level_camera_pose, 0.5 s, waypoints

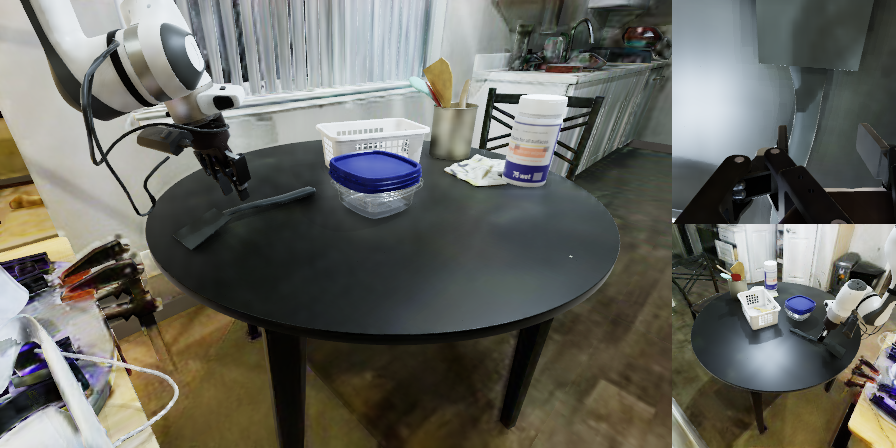R -216 257 646, 18 97 18, -77 2 64, 55. Camera 314, -1 46 89, 100 2 0
R446564411518597518423502564055

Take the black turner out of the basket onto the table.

R445548407520596517422505562055
